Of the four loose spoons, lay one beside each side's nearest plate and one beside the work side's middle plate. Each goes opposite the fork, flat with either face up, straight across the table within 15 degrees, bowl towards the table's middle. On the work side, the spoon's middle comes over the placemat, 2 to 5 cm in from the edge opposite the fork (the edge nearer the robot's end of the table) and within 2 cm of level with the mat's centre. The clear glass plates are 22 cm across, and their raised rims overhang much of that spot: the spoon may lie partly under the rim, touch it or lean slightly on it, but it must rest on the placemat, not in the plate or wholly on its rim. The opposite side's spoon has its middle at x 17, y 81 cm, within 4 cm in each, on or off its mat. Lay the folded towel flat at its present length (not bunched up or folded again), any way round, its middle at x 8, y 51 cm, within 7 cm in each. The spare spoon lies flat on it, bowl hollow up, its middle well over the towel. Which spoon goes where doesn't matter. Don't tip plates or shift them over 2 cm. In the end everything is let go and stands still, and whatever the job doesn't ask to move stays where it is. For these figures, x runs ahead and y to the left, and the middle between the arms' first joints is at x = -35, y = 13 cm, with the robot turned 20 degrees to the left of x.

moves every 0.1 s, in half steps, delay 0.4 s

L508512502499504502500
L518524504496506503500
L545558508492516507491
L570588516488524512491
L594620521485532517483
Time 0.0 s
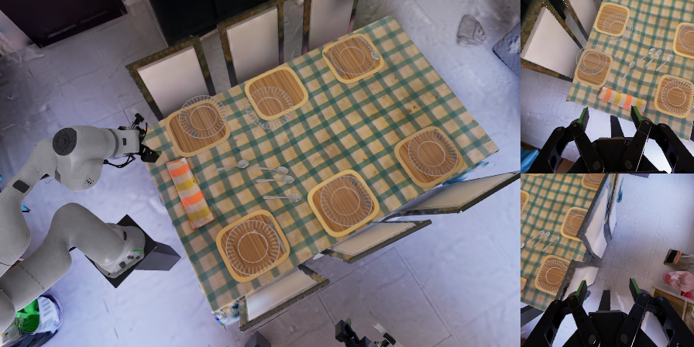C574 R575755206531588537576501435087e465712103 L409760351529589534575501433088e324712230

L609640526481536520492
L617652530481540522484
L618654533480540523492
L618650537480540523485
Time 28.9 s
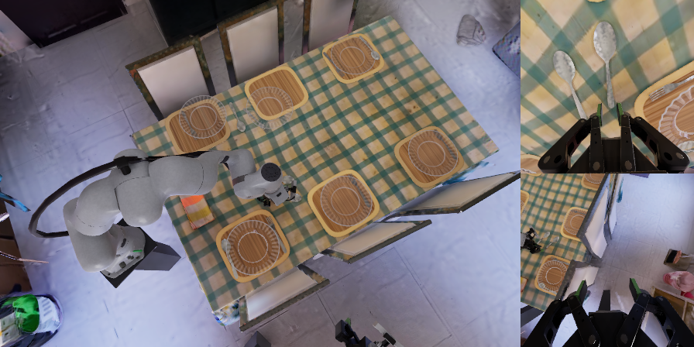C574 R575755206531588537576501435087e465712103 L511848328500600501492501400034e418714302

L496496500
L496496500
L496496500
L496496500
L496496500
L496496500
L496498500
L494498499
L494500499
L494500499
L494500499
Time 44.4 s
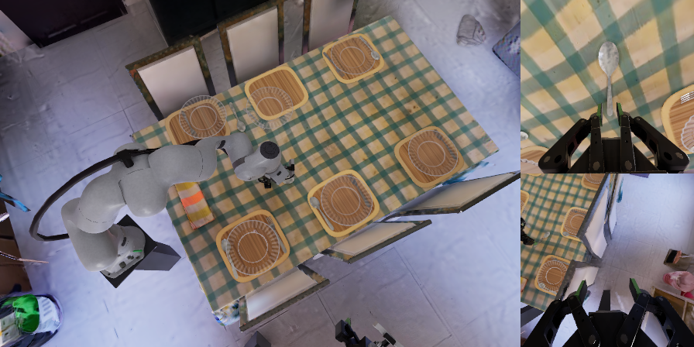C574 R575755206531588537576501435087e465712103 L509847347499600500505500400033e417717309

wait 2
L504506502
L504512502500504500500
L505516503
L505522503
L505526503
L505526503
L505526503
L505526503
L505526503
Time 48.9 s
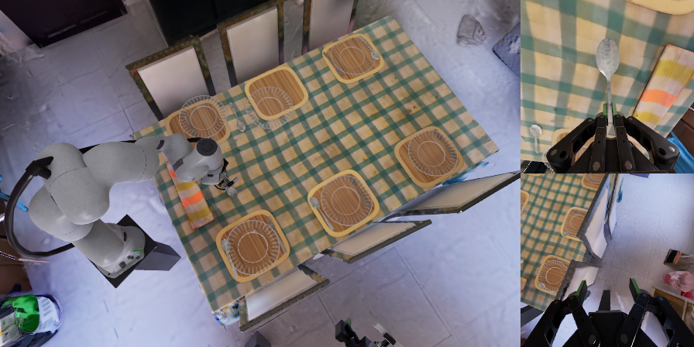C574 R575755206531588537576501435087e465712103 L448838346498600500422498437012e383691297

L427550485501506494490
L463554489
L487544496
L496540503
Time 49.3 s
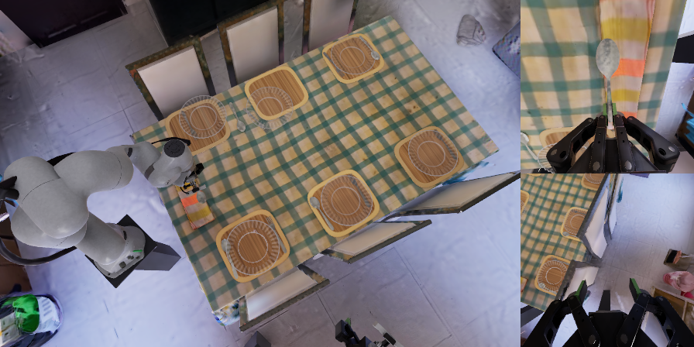C574 R575755206531588537576501435087e465712103 L423840345498600500410498456012e375688290

L497528505
L497518507
L496510509
L497504512
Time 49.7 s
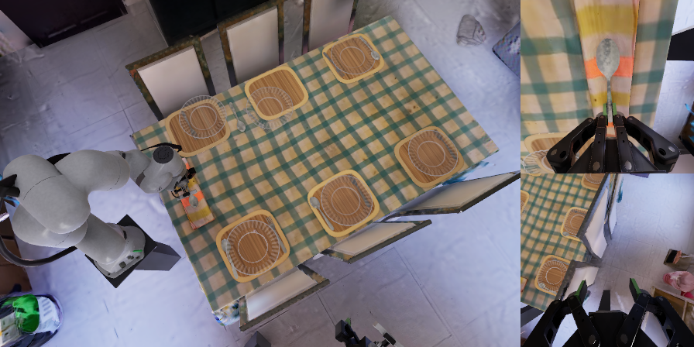C574 R575755206531588537576501435087e465712103 L419846342500600500410500456012e375688292

L498502513
L497502510
L501502507
L503504504
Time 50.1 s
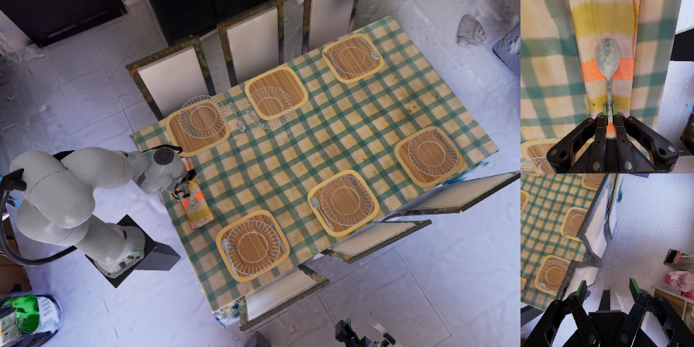C574 R575755206531588537576501435087e465712103 L419848342500600499410500456012e376689295

L502502501
L503502499
hold
hold
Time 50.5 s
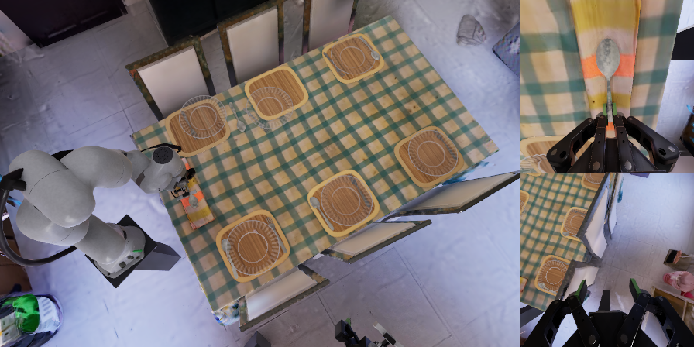C574 R575755206531588537576501435087e465712103 L418848343500600500410500456012e376689295

hold
hold
hold
hold
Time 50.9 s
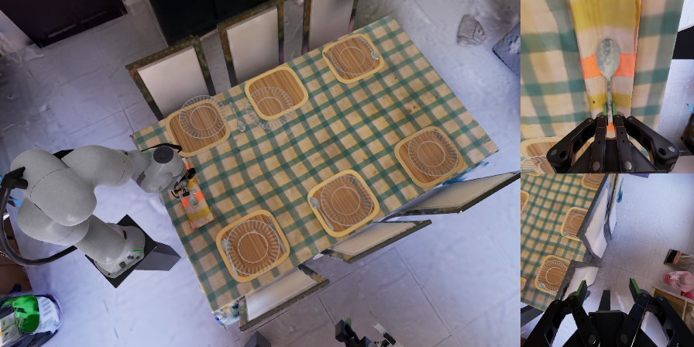C574 R575755206531588537576501435087e465712103 L418849343500600500410500457012e377689296

L500498500500500500514
L500496500500500500514
L502480501500500500514
L505464503500500500507
L530464512500498500505
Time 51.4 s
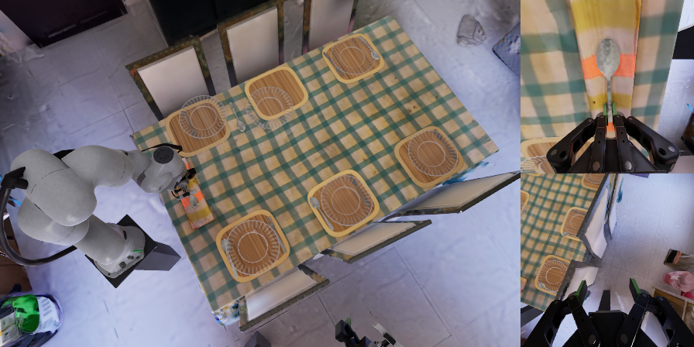C574 R575755206531588537576501435087e465712103 L419849343500600500410500457012e377689296

L554468522500496500505
L555494520500496500505
L547524514497494501500
L526542501496494503500
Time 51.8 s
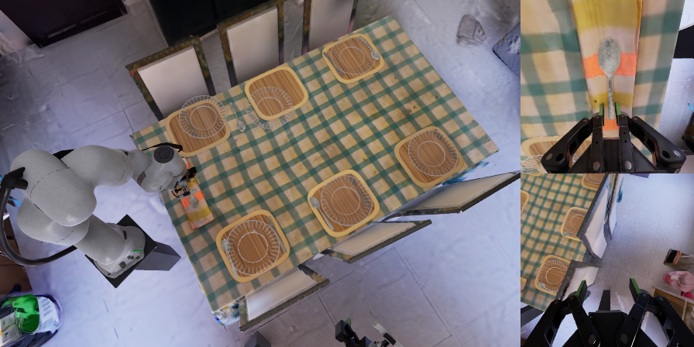C574 R575755206531588537576501435087e465712103 L420847345500600500410500457027e377689296

L512550497496494503500
L507540499496494503500
L504526500499494502500
L504512500499494502500
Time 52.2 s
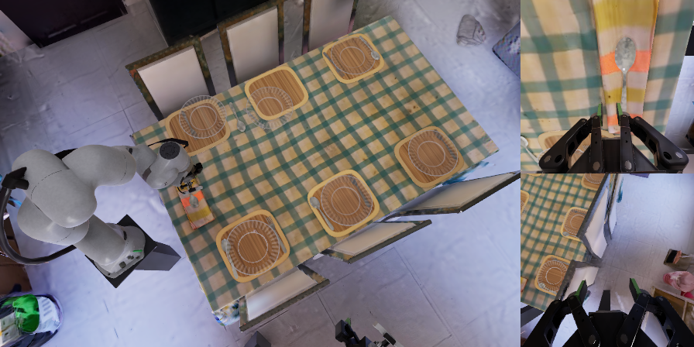C574 R575755206531588537576501435087e465712103 L427846348501600501409501458031e378690297

L504504500500494500500
L503504499500494500500
L503504499500494500500
L503504499500494500468
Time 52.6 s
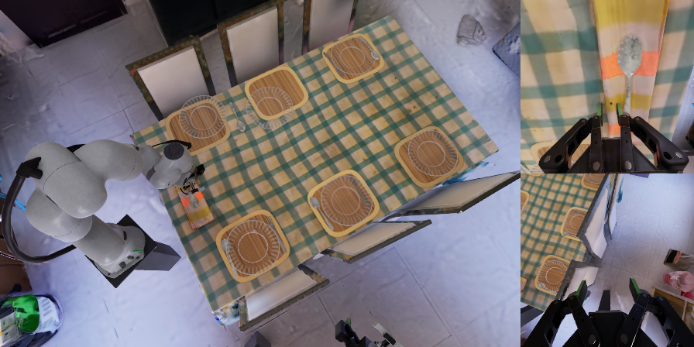C574 R575755206531588537576501435087e465712103 L427851348500600500409500458032e382692301

L503502499500496500468
L503502499500498500470
L500504496499500502485
L498504495499500502491
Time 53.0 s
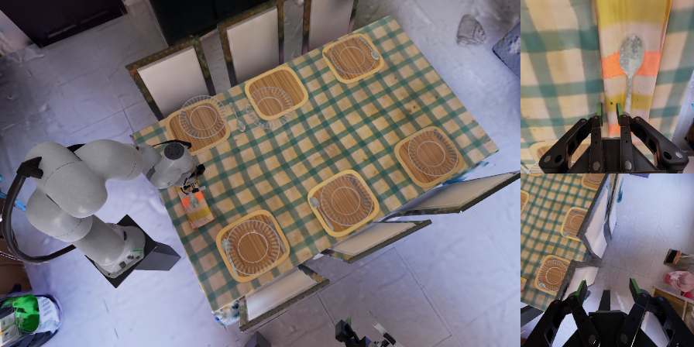C574 R575755206531588537576501435087e465712103 L427851348500600500410500456030e382692302

L498502495499500502491
L498502495499500502491
L498502495
L497502496
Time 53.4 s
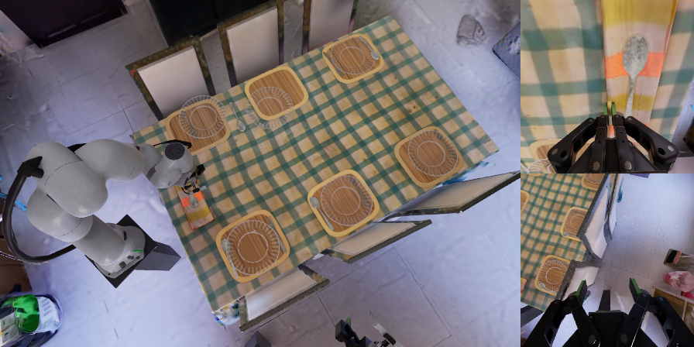C574 R575755206531588537576501435087e465712103 L428851348500600500410500456009e382692302

L497500496
L497500496
L497500496
L497500496
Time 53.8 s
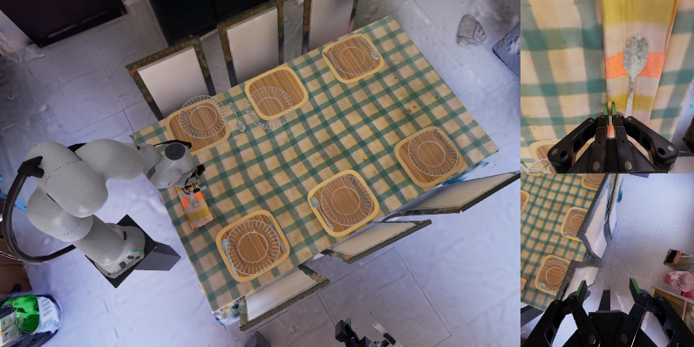C574 R575755206531588537576501435087e465712103 L428851348500600500410500455009e382692302

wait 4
L498498499500498500490
L498498499500494500491
L497494496500484500490
L496492494500476500491
L495486491500462500491
L494482488501452498491
L499482488501444498491
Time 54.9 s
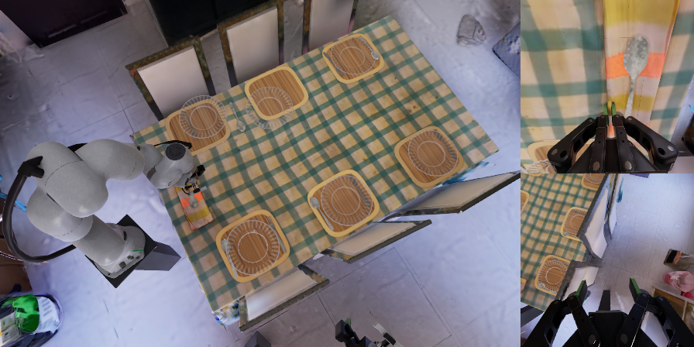C574 R575755206531588537576501435087e465712103 L427851347499600500411499453010e382692302

L504480487502438496491
L517480488502434496491
L529480492502432496491
L554480499502432496491
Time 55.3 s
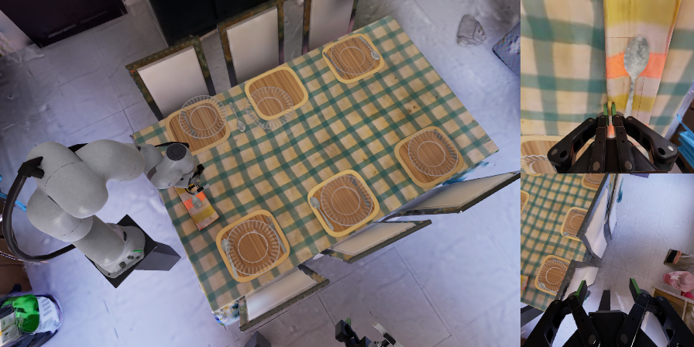C574 R575755206531588537576501435087e465712103 L427851346498600499423498436010e382692301

L575480510503434495491
L603482526503442495491
L621488539503450495491
L631494550500462496491
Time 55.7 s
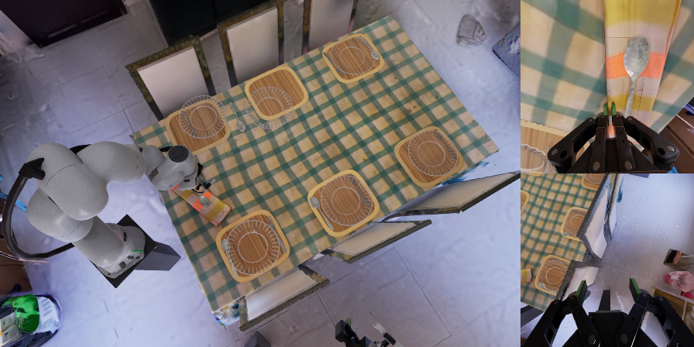C574 R575755206531588537576501435087e465712103 L429851344497600499448498415010e384692300

L636500559500472496490
L636502564498480495491
L637504566498484495490
L632502566498490495491
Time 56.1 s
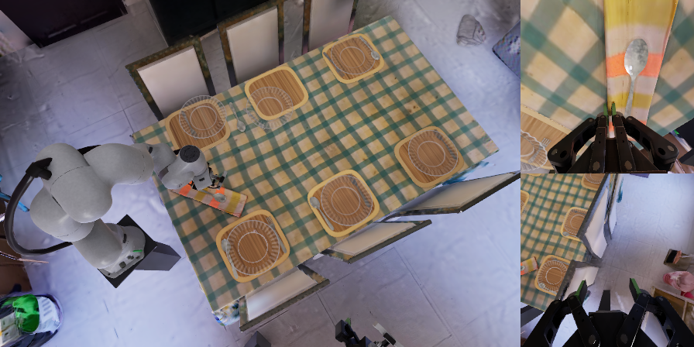C574 R575755206531588537576501435087e465712103 L443849346498600501471500404010e388694301

L629502565498492495490
L611500556498496495491
L594498548498496495491
L566496534498496495491
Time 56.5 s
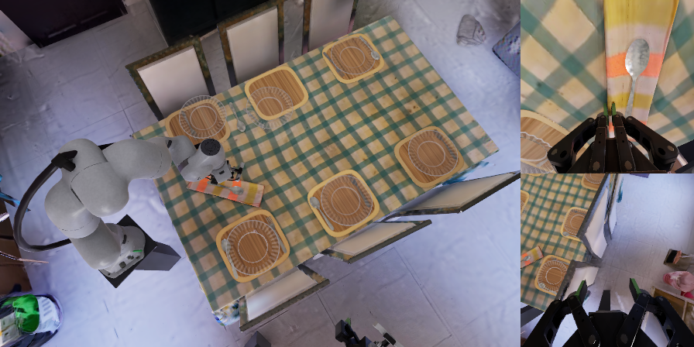C574 R575755206531588537576501435087e465712103 L460849353498600500478500402010e397700306

L543494521498496495491
L529492514498496495491
L520490510499496493491
L518490509499496493491
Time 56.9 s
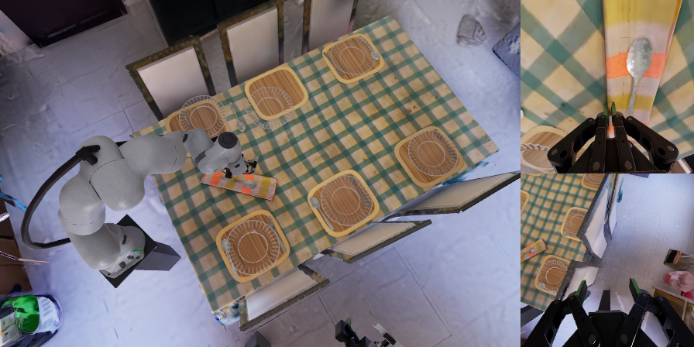C574 R575755206531588537576501435087e465712103 L473851359497600500479500402010e403705310

L518490509499496493491
L518490509501498494491
L514492509
L508496506
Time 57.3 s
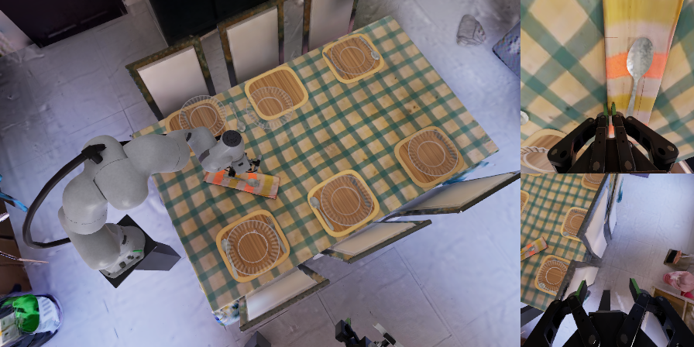C574 R575755206531588537576501435087e465712103 L474851360497600500479499402010e405707311

L505498504
hold
hold
hold
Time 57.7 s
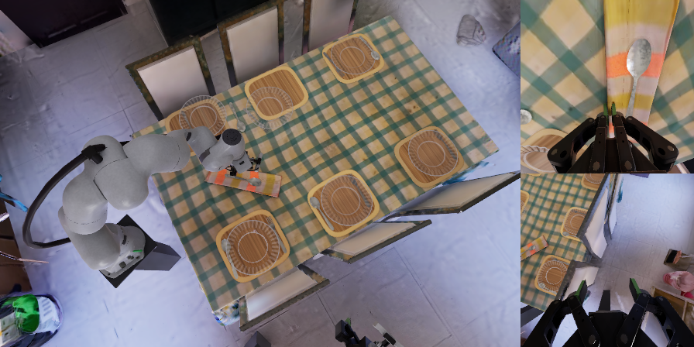C574 R575755206531588537576501435087e465712103 L476850361499600500482500402010e405707310

hold
hold
hold
hold
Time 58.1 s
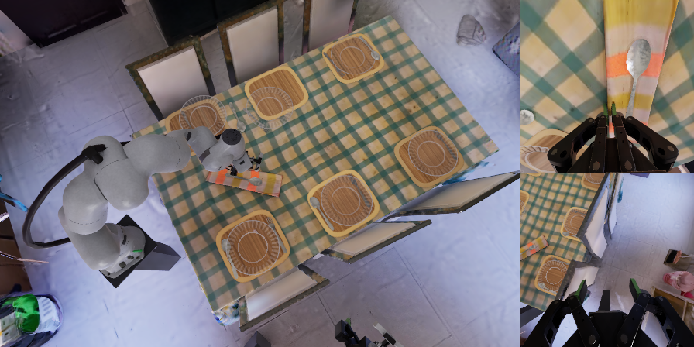C574 R575755206531588537576501435087e465712103 L476850361500600500481500402010e405707310

hold
L498500499499500502517
L498500499499500502517
L498482499499500502520
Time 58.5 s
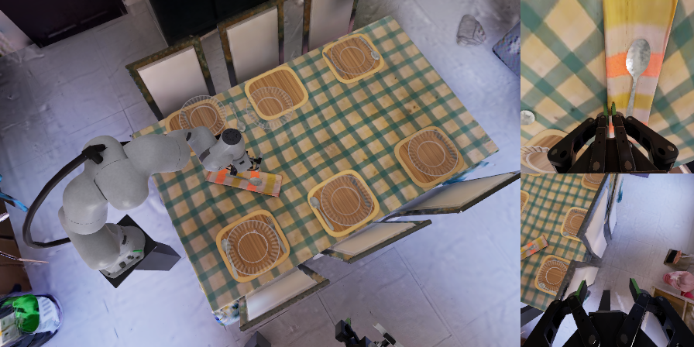C574 R575755206531588537576501435087e465712103 L476850361500600500480500402010e405707310

L498466499500500500510
L490420493499500502514
L481376489497500501511
L457336475497500501531
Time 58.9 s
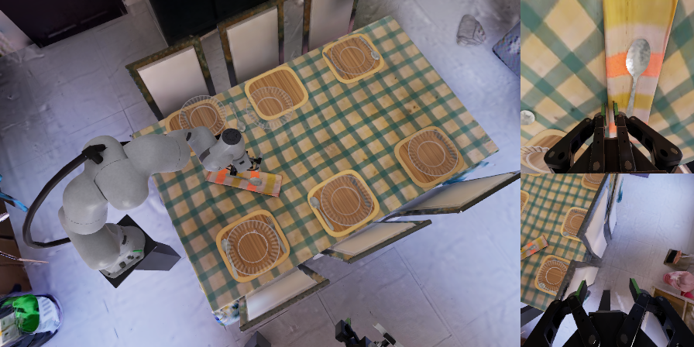C574 R575755206531588537576501435087e465712103 L476850361500600500480500402026e404706310

L436310462500500500521
L413310451500500500538
L396318443500500500526
L401356448499500502527
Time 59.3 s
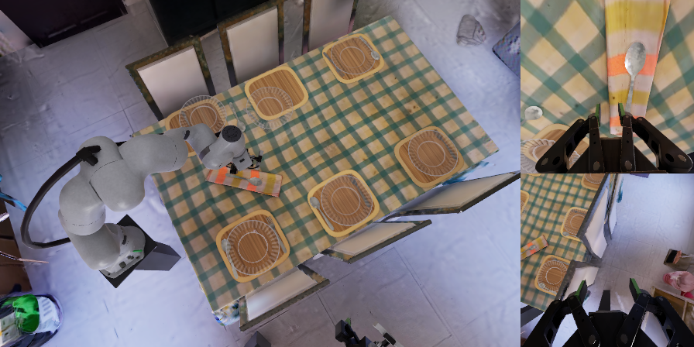C574 R575755206531588537576501435087e465712103 L477839362500600500480500402041e399702306

L413388455499498502519
L436436467499498502508
L455472478
L469496487
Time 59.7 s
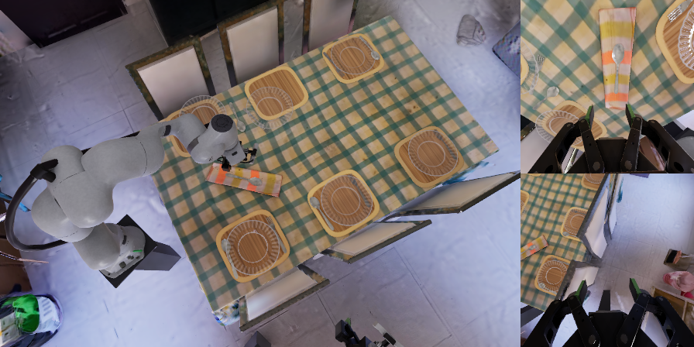C574 R575755206531588537576501435087e465712103 L469812357500600500480500402080e386692295

L475504492
L478502494
L482498496
L487494498
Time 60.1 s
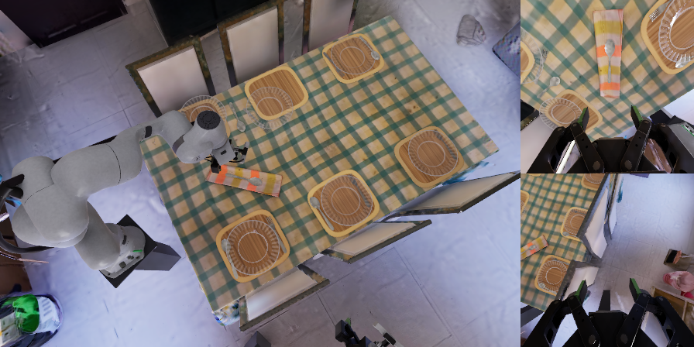C574 R575755206531588537576501435087e465712103 L464804354501600500480500402087e377688288

L493492497
L495492496
L498494495
hold
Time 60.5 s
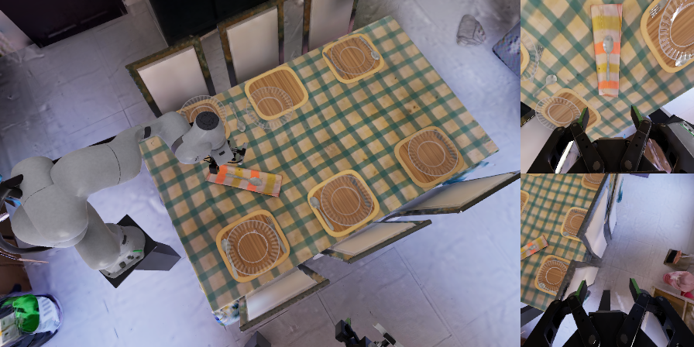C574 R575755206531588537576501435087e465712103 L461805353500600499481499402087e376688288

hold
hold
L501502503
L501502503
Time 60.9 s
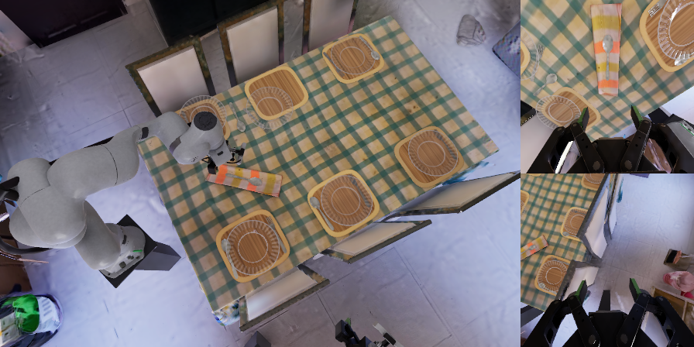C574 R575755206531588537576501435087e465712103 L461804353500600499480499402087e375687287

L503502504
L503502504
L503502504
L503502504
L503502504
L503502504
L503502504
L503502504
L503502504
L503502504
L503502504
L503502504
L503500504
L503500504
L503498504
L503498504
hold
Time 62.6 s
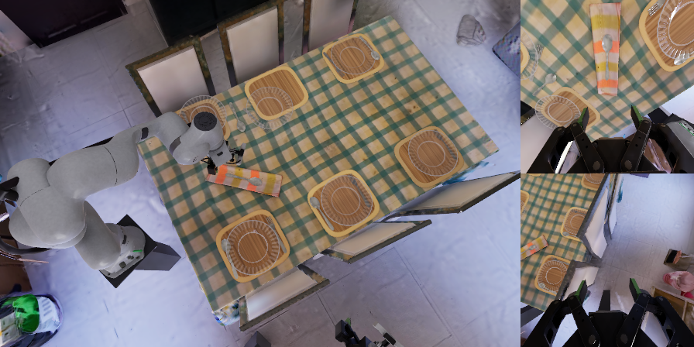C574 R575755206531588537576501435087e465712103 L461805352500600499480499402087e375687287

hold
hold
hold
hold
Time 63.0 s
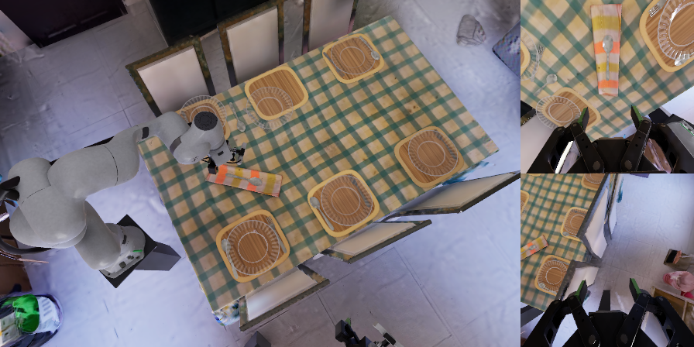C574 R575755206531588537576501435087e465712103 L461804353500600499480499402087e375688287

done
